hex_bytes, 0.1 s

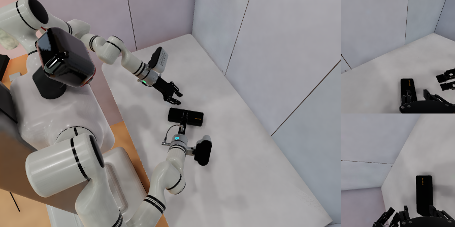R 56 778 431, 16 52 84, -9 86 -51, 54. L 32 756 527, 69 71 -13, -18 0 -98, 34. Camera 919, 0 86 51, 100 0 0

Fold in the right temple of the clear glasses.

done
